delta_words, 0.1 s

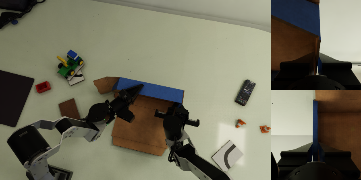R 168 684 200, 23 43 87, -97 1 25, 10. L 16 611 242, 75 -2 66, -3 -100 0, 3. Camera 771, -1 94 35, 100 1 0

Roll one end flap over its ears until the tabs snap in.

R right 0 tipaway 0 close 10 L right 1 down 16 near 5 tipnear 3 cw 1 tipleft 2 close 3
